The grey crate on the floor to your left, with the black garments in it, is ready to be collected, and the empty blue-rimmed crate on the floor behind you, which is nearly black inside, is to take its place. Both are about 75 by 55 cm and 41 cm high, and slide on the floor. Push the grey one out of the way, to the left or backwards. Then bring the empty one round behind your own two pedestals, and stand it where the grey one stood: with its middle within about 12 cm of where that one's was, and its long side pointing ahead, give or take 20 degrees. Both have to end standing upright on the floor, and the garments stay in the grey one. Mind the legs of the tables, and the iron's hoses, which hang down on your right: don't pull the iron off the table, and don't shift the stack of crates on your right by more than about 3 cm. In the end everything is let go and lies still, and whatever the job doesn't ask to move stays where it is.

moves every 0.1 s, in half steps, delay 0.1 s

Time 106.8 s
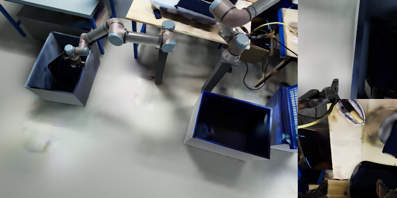C566 R730725592511588546403499525087 L335890504503600507400502510052

L563508230494470502500
L554508288494478502500
L589508211492468501500
L575510272494476500500
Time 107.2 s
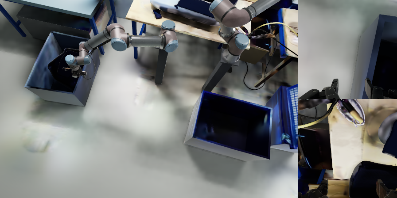C566 R730725592511588546403499525087 L340890479501600505400501500052

L621510193492466501500
L601510260494472500500
L658508183491462499500
L631508254494470500500
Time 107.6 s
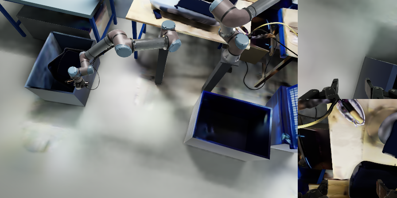C566 R730725592511588546403499525087 L353890443500600502401500486052

L604508317496478500500
L662508252493470499500
L631508308495476498500
L720508213493464499500
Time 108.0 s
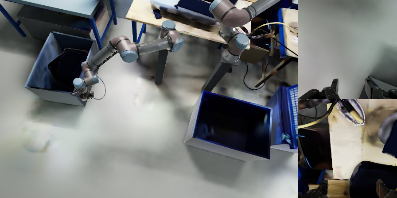C566 R730725592511588546403499525087 L369890415500600499403499475052

L684508273495470498500
L646508330495478498500
L721508275493468499500
L677508326495474498500
